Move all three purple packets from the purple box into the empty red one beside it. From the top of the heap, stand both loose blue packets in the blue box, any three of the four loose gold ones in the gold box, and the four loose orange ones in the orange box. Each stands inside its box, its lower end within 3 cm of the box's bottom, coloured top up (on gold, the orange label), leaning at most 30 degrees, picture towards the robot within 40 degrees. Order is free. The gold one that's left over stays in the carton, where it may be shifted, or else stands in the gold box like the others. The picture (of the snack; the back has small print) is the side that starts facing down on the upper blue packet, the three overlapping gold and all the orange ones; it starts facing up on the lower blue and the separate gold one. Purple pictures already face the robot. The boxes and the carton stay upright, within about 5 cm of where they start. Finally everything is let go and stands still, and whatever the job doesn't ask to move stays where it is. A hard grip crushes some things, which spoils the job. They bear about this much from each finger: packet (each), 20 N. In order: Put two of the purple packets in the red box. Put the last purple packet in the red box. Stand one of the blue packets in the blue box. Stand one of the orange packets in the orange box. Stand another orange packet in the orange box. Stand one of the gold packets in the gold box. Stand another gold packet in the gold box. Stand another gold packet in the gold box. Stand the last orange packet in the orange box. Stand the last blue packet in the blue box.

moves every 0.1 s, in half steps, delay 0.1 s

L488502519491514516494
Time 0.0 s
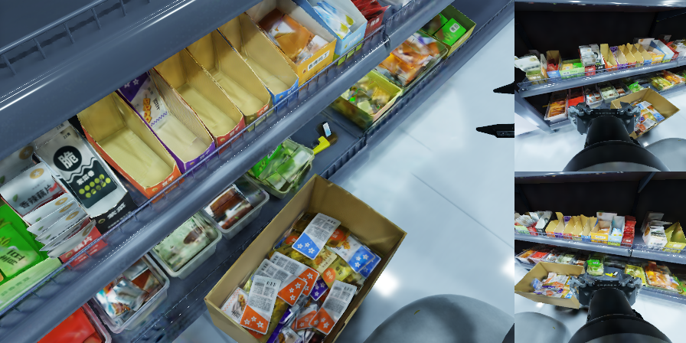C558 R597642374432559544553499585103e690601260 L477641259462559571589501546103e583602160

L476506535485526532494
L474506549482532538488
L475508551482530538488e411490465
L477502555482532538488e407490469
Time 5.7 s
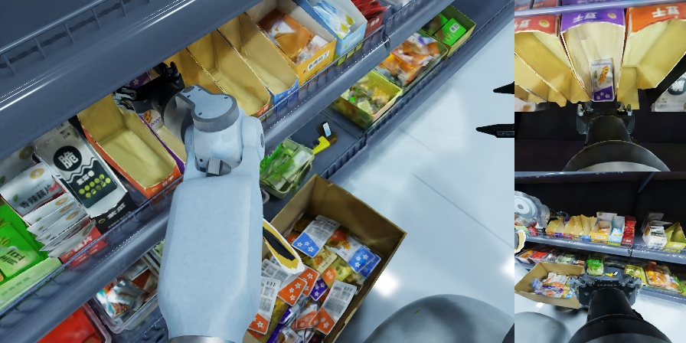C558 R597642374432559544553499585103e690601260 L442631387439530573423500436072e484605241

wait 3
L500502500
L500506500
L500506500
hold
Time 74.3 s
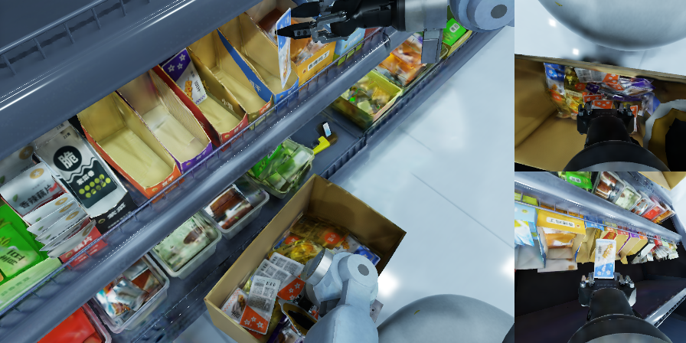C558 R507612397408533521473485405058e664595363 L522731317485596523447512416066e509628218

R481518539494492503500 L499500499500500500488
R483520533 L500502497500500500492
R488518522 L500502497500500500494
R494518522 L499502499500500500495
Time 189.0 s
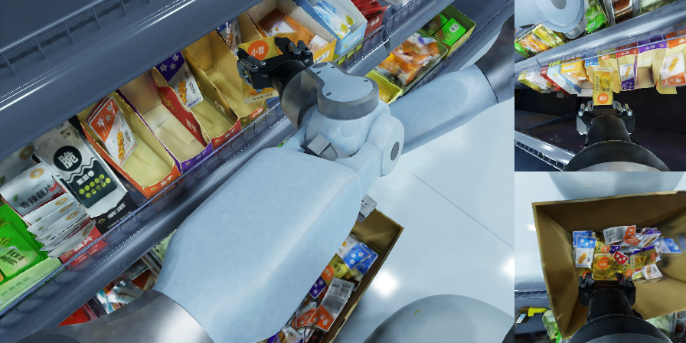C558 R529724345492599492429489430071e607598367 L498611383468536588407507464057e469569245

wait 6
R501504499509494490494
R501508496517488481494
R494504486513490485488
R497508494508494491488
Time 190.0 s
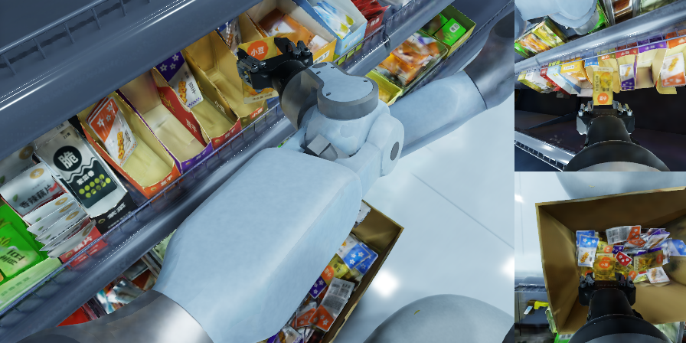C558 R529725344500600499432499427065e602599365 L498612383468536588407507464057e469569245

R506512505508496491488
R503512500507494493488
R501512496504496496488
R506516500501500499488
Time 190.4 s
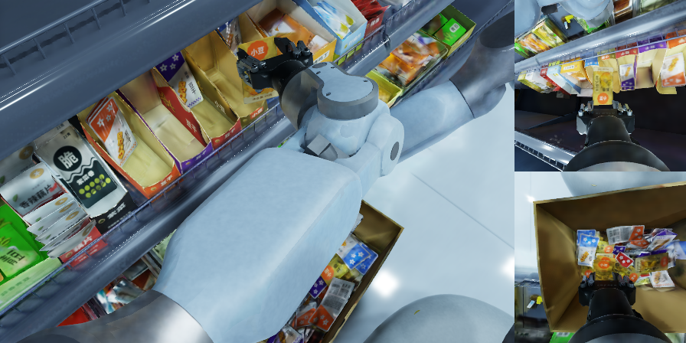C558 R529727345504600504434506425049e597600362 L498612383468536588407507464057e469569245

R506514497500500500488
R506514497499500499491
R503514497500500497495
R503512497
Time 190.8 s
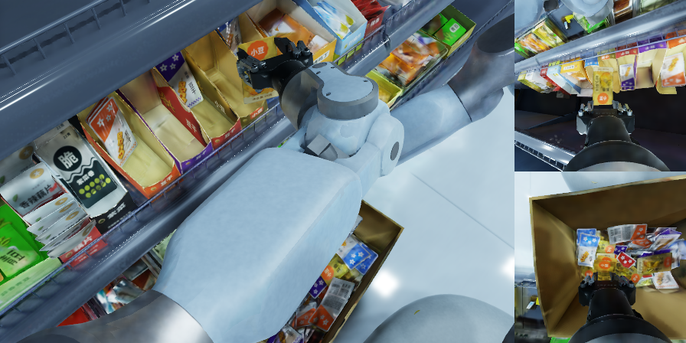C558 R529729345505600504434506425036e596601361 L498612383468536588407507464057e469569245

R503512494
R506514497
R504512496
R500500500
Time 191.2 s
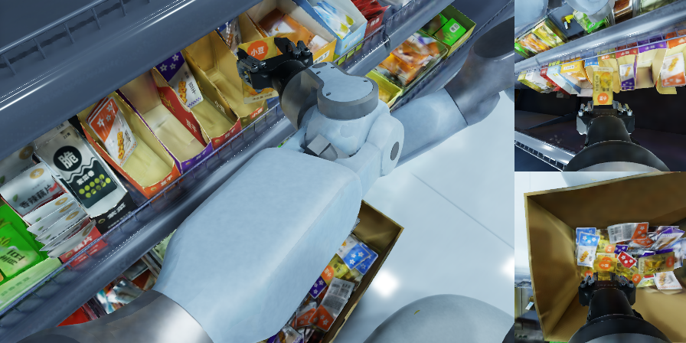C558 R529730345505600505434507425035e595601360 L498612383468536588407507464057e469569245

R500500500
hold
hold
R501500499
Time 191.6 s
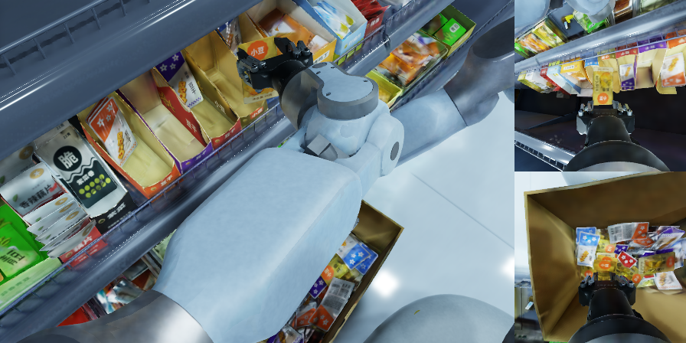C558 R529730346505600504434507425035e595601360 L498612383468536588407507464057e469569245

R501498499
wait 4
R501502499492506509500
R501504496482512516500
R500500500500500500500
R500500500500500500500
R488498486495500506500
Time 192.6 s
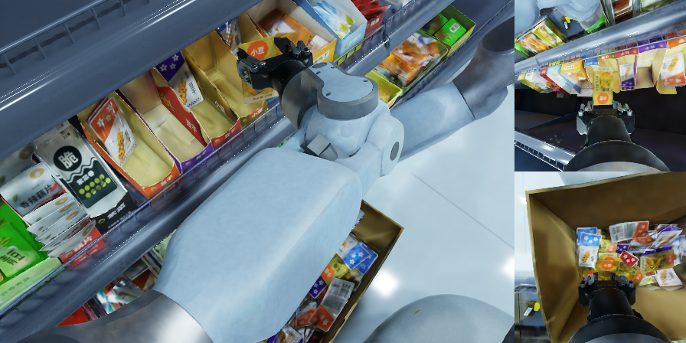C558 R529730345501600500432501427035e599601362 L498612383468536588407507464057e469569245

R509504511
R503498503
R500494497
R500494500
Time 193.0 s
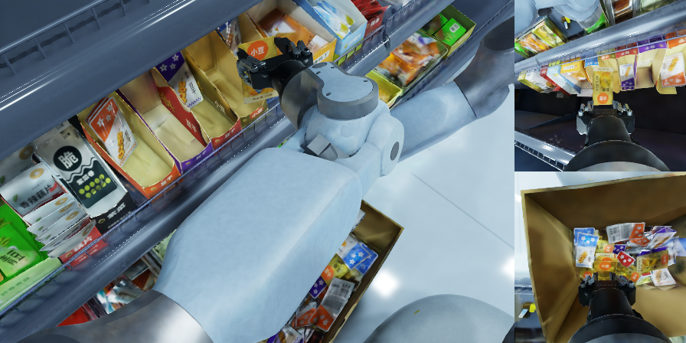C558 R529730345500600498432499427035e599601363 L498612383468536588407507464057e469569245

R500498503
R497498503
R497498503
R497498503
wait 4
R497502497504504496540 L481500518505520491500
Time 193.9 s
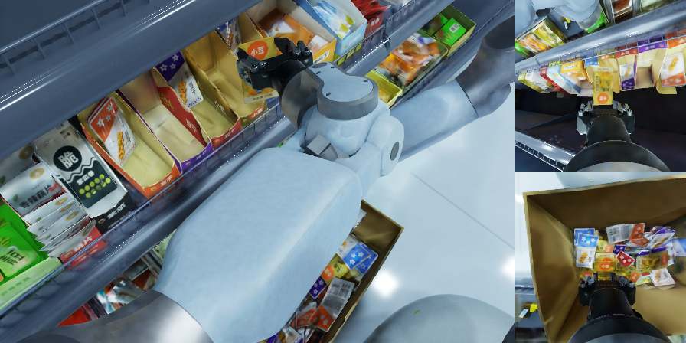C558 R529730345500600498432498427035e599601363 L498612383468536588407507464057e468569243

R494504495507508490540 L465502536510540483500
R491502489503506494535 L435508530508528485500
R498504493501502499516 L446510529505518491500
R507504501501500499506 L471514525503510494500
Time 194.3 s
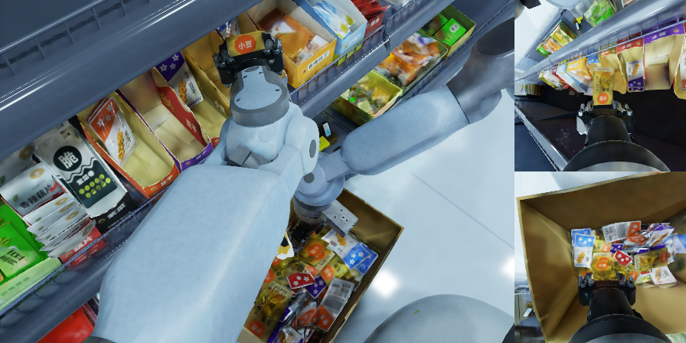C558 R528730345503600501429503430076e596601361 L493612388491533594403517485057e467568235

R504504498 L471522520
R503504497 L484524512
R503504497 L486522509
R503502497 L483524506
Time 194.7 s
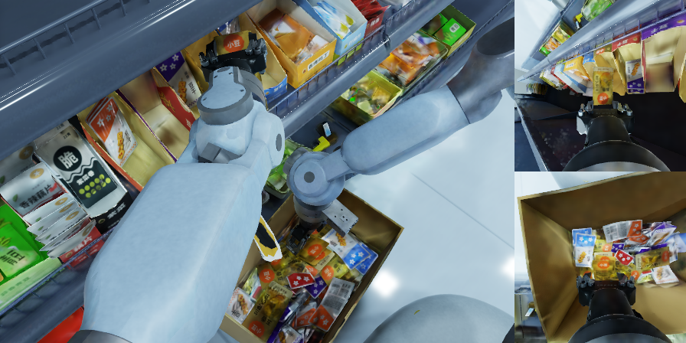C558 R528730345503600501429503430079e596602361 L488616392494532595403519487057e467569236

L488524508500502503500
L484528523499494507500
L481530539496486510500e515526549
L480526552493476510500e523530570
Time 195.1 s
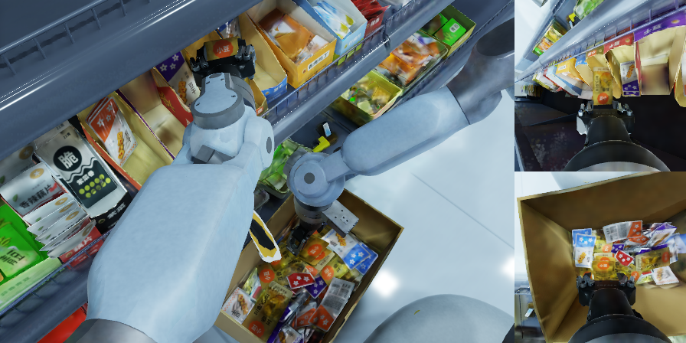C558 R528730345504600501429503430079e596602361 L484621395490533594402515484057e468571240

L469522555492466509500
L473516554493466507500
L474516549493466507500
L473516538493466507500
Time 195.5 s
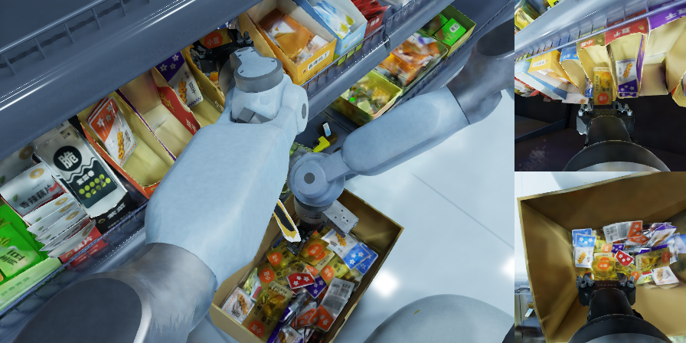C558 R528730345504600501429503430079e596602361 L477625405466536587408507461057e474576256

L479516532493466505500
L480516528494464503500
L480514528494464503500
L490510517497480500500
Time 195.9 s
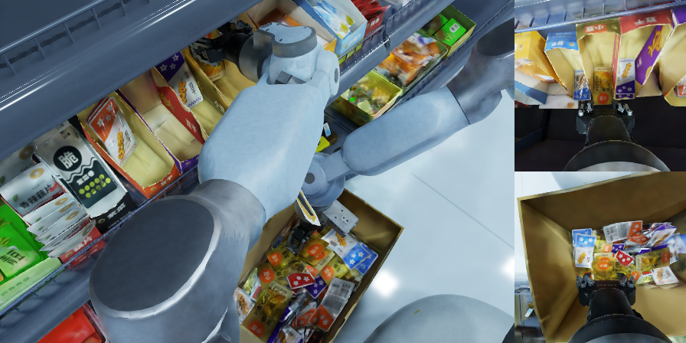C558 R528730345504600501429503430079e596602361 L472628411444538573421501439057e483579271

L495504509e513512512
L493502499
hold
hold
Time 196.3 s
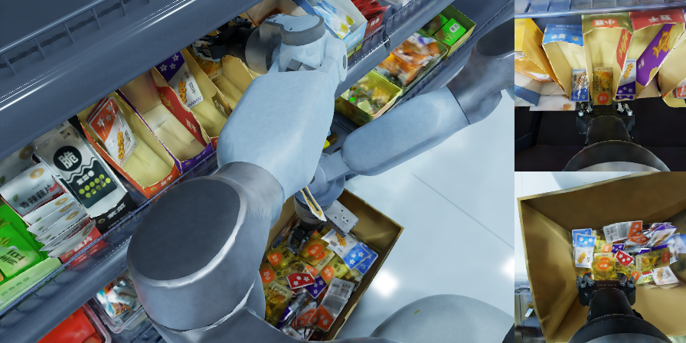C558 R528730345504600501429503430079e596602361 L471629412440538570425501434057e487581276

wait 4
R500504500
R500510500
R501512499
R500512497
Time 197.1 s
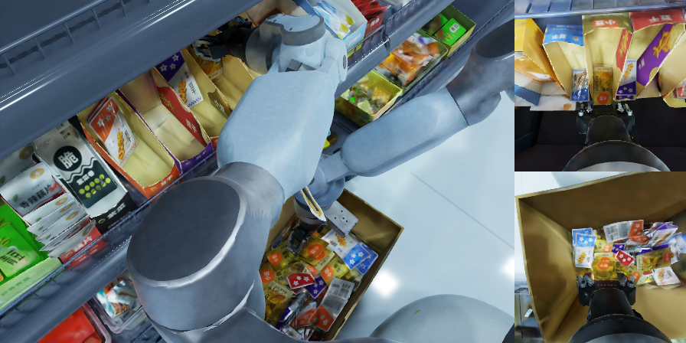C558 R528731345504600502429504430079e596602360 L471629412440539570424501435057e487581276

R499510499
R499510499
R500506500
hold
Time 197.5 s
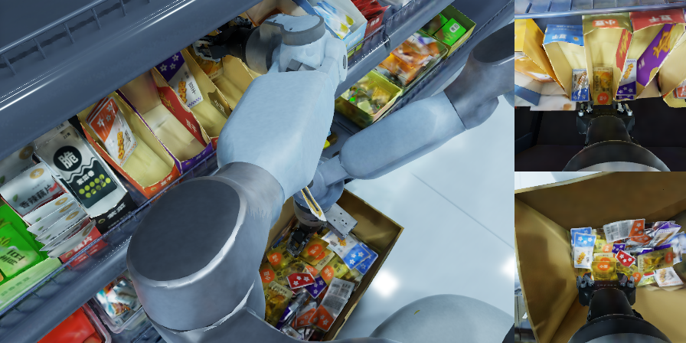C558 R528733345504600502429504430080e595603359 L471629412440539570424501435057e487581276

hold
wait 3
L500506500
L500510500
L500510500
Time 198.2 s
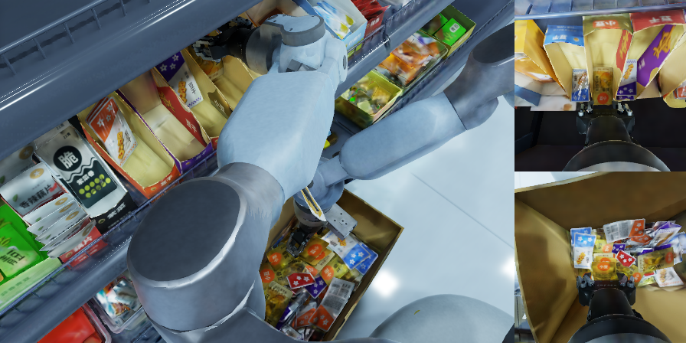C558 R528733345504600501429504430080e595603359 L471630412440539570424501435057e488581275

L497510500
L500512500
L500512500
L501512501
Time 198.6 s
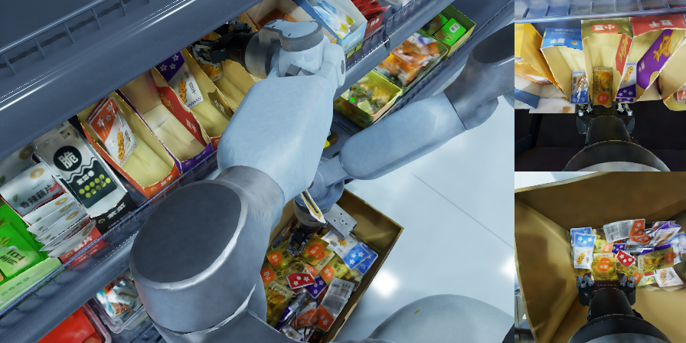C558 R528733345504600501429504430080e595603359 L471632412440539570424501435057e488582275

L500512503
L501510501
L500512500
L500500500
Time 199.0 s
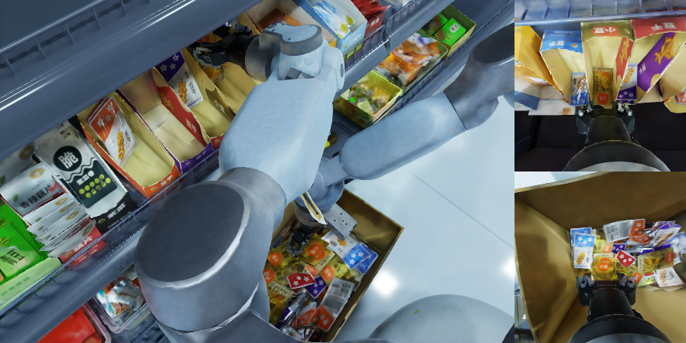C558 R528733345504600501429504430080e595603359 L471633412440538570424501435057e488583276

hold
hold
hold
hold
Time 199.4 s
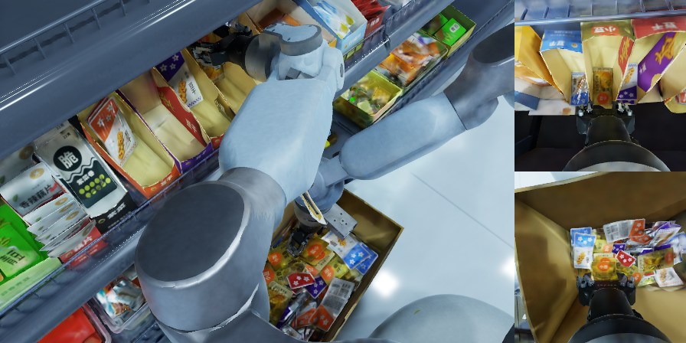C558 R528733345504600501429504430080e595603359 L471633413440538570424501435057e488583276

R500500500500500500494 L500502500500500500514
R500500500500500500494 L500502500500500500513
R500500500500500500488 L500500500500500500511
R500500500500500500488 L500500500500500500509
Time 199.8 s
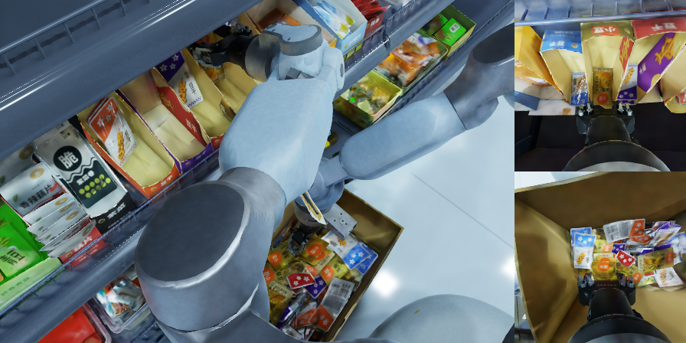C558 R528733345504600501429504430074e595603359 L471633413440538570424501435061e488583276

R500500500500500500488 L500500500500500500509
R500500500500500500488 L500500500500500500509
R500500500500500500488 L500500500500500500509
R501500501500500500491 L500500500500500500509
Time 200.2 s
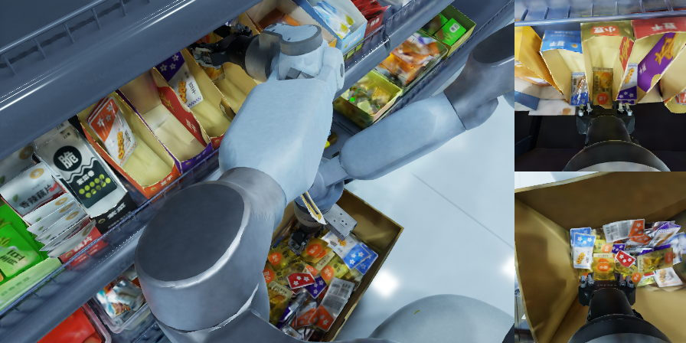C558 R528733345504600501429503430060e595603359 L471633413440538570424501435061e488583276

R501500501500500500495 L500500500500500500509
R501500501500500500495 L500500500500500500509
R501500501500500500495 L500500500500500500509
R501500501500500500505 L497492503500500500509
L496484504500500500509
L495476506501500501509
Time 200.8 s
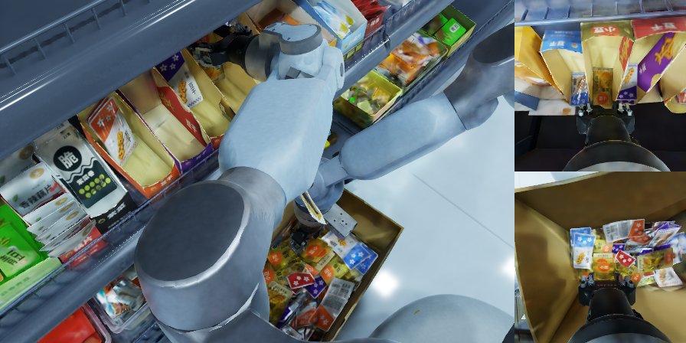C558 R528733345504600501429503430057e595603359 L471633413440539570424501435061e488582276

L495472506501500501508
L509474487
L525474469
L543480455
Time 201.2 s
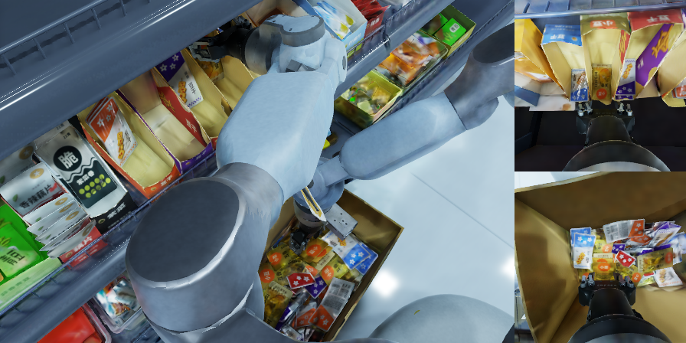C558 R528733345504600501429503430057e595603359 L471629411439538570425500434069e487581275

L553484451
L549488455
L550492454e490518472
L550490448e490520472
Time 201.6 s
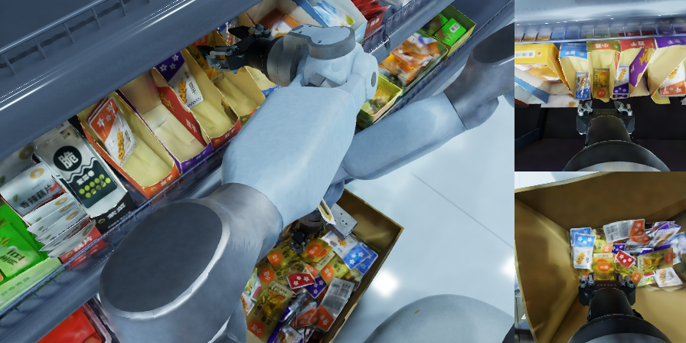C558 R528733345504600501429503430057e595603359 L479625401439538570425500434069e483581270

L554492446
L554486449
L553484448
L547486451
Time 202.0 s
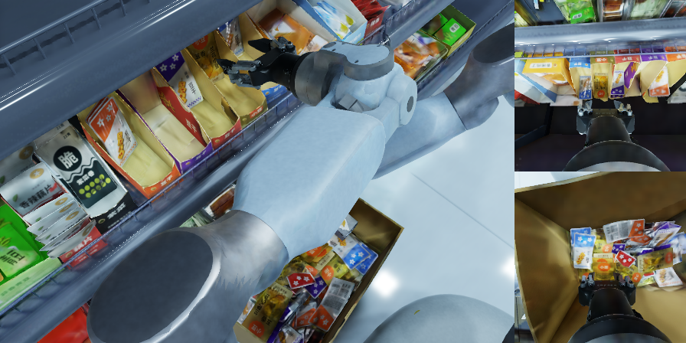C558 R528733345504600501429503430057e595603359 L489623391439538570425500434069e482584266

L533490470
L526492478
L520490475e502516489
L523492475e502518489
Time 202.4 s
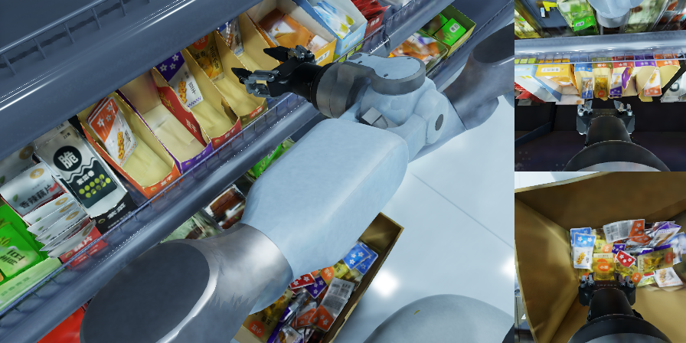C558 R528733345504600501429503430057e595603359 L495621384440538570424500435069e481584264

L519494479
L515492484
L511492488
L509494490
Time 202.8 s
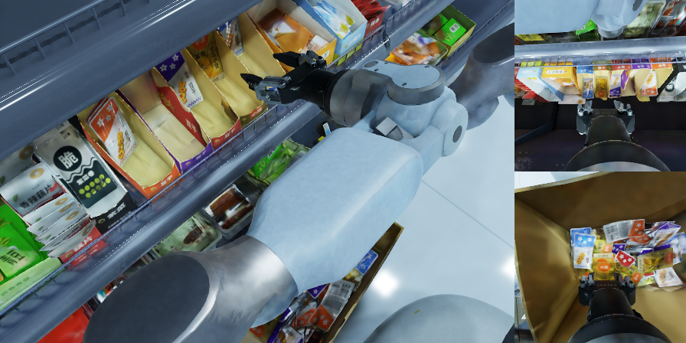C558 R528733345504600501429503430057e595603359 L499620380440538570424500435069e481586262

L507496490
L507496490
L507496490e504516493
L507496493e504518493
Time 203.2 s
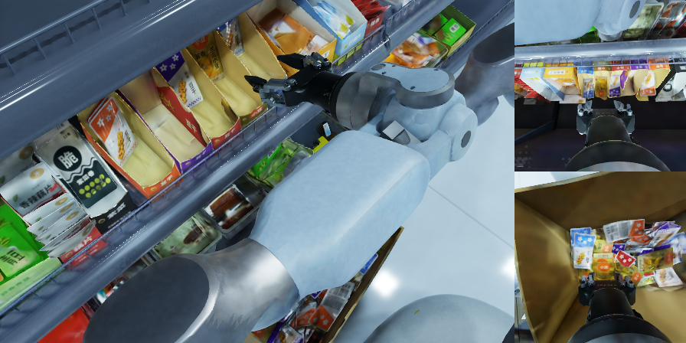C558 R528733345504600501429503430057e595603359 L500620378440538570424500435069e481587262

L504500496
hold
hold
hold
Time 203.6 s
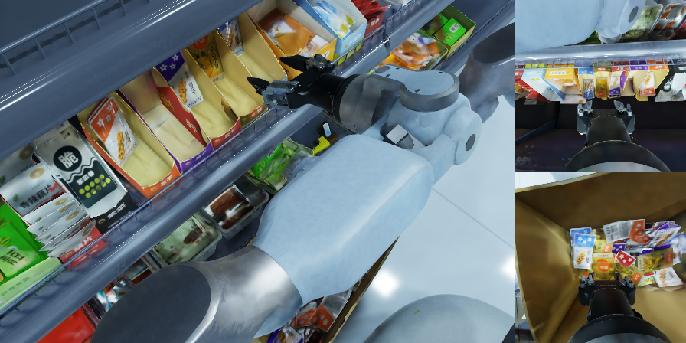C558 R528733345504600501429503430057e596603359 L501620378440538570424501435069e481588260

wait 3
R500482500 L485494492500520500506
R500464500 L474488484501540501506
R494444497 L453482468503546506505
R488430495 L464480465505548507500
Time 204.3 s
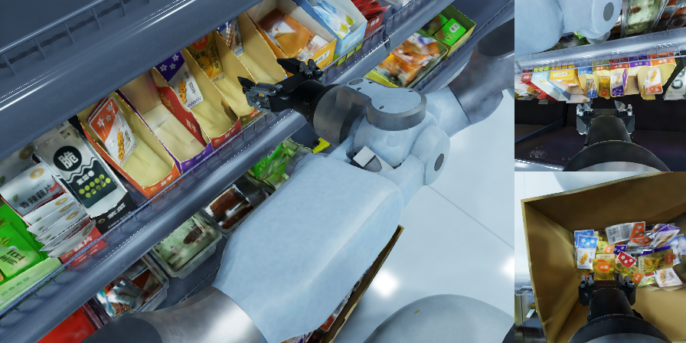C558 R530729345505600502429505430057e597601362 L498618376454537581413501450074e474583246

R488416492497502503500 L459482447508546510500
R490406493 L459480433512544514500
R494394483483512504500 L472492412515532522500e505470345
R497386470468524506500e563472535 L490498399520524529500e520484365
